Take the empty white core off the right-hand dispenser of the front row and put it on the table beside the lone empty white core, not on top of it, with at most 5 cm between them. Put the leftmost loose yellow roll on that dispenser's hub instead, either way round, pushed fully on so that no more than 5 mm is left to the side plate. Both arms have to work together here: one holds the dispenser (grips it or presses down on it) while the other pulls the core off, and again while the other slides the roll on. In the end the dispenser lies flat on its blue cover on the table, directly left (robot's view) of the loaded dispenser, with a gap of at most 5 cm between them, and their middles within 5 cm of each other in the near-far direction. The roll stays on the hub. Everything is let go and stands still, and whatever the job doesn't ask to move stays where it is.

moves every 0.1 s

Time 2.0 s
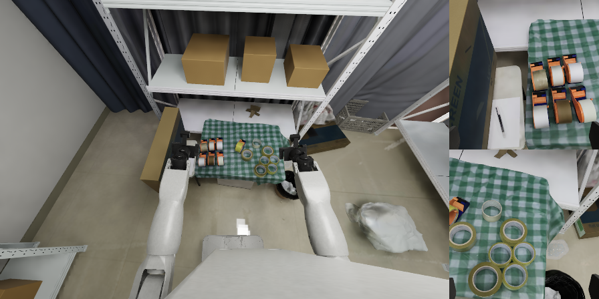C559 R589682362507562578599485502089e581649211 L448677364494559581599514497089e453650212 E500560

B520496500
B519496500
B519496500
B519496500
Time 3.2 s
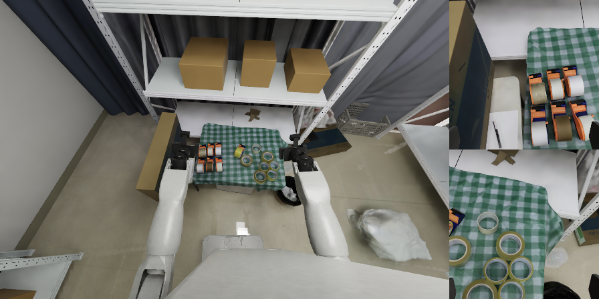C559 R589685362508562578599485502089e580652211 L448680365494559581599514496089e452652213 E500560

B519496500
B519496500
B520496500
B520496500
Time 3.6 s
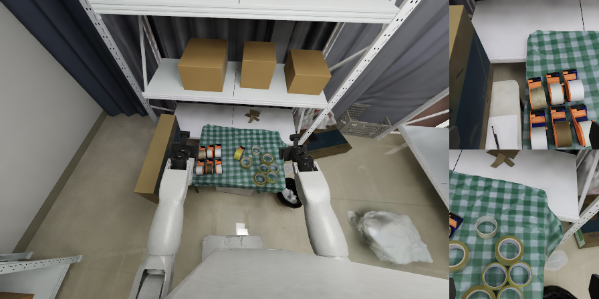C560 R588683360508562578599485502089e579651209 L447678363495559581599514496089e451651210 E500560

B520496500
B520496500
B520497500
B519497500
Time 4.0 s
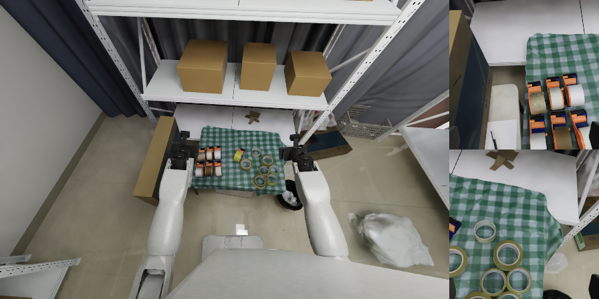C559 R593685361507562578599485503089e586652210 L452680363494559581599514497089e458653211 E500560

B519497500
B519496500
B520496500
B520496500
